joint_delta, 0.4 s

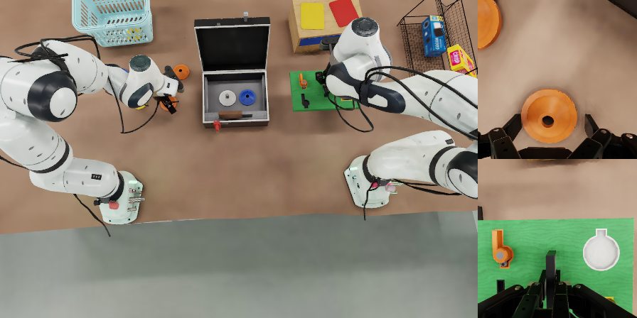R joints 13 -27 16 -157 9 132 23, 322 -348 192, 0 0 -100, -3 -100 0, 13. L joints -11 15 -16 -151 15 165 19, 365 318 6, 0 -1 -100, -86 -51 1, 89. Camera -156 16 1217, 20 0 -98, -6 -100 -1

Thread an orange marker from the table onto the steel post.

R500500500500500500500487 L481512517517505494495500
